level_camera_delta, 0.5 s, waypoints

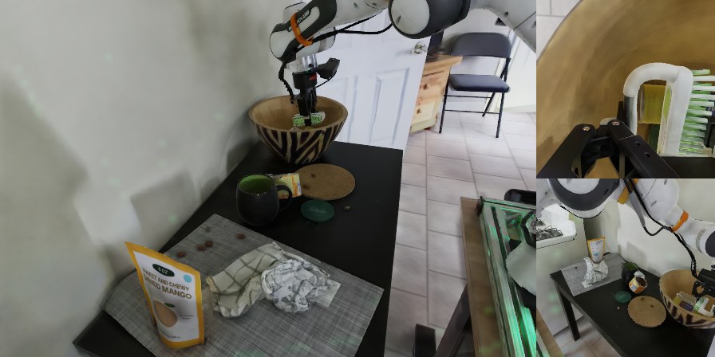R 125 428 1006, 16 99 -6, -34 0 -94, 62. Camera 531, -2 55 84, 100 4 0

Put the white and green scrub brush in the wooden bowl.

R501497499500500500514
